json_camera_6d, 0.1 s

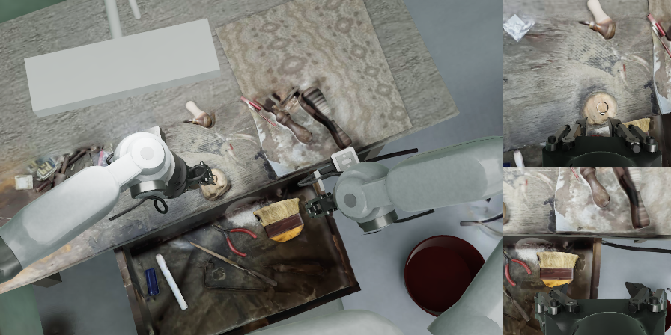R 165 65 1281, -7 9 99, 91 -39 10, 89. L -98 33 1300, 27 12 96, 93 -31 -22, 32. Camera 1330, 0 -25 -97
{"right": {"position": [0.165, 0.065, 1.281], "rotation": [-0.399, -0.915, 0.058, 0.915, -0.392, 0.098], "gripper": 0.089}, "left": {"position": [-0.098, 0.033, 1.300], "rotation": [-0.268, -0.943, 0.197, 0.926, -0.308, -0.217], "gripper": 0.032}}

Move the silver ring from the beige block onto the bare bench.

{"right": {"position": [0.174, 0.062, 1.280], "rotation": [-0.394, -0.917, 0.058, 0.916, -0.388, 0.099], "gripper": 0.089}, "left": {"position": [-0.097, 0.030, 1.306], "rotation": [-0.269, -0.942, 0.198, 0.926, -0.310, -0.217], "gripper": 0.033}}
